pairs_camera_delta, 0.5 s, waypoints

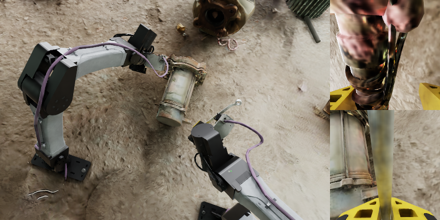R 128 57 659, 3 -45 89, 78 57 26, 8. L -89 -218 813, 9 -20 97, -24 95 22, 59. Camera 747, 9 -39 -91

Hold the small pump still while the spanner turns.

R: position x=+12 y=+9 z=+19 rotation rx=-20.7 ry=-7.8 rz=-1.7 grip=-8 | L: position x=-7 y=+1 z=-77 rotation rx=+2.2 ry=+0.7 rz=-0.1 grip=+1
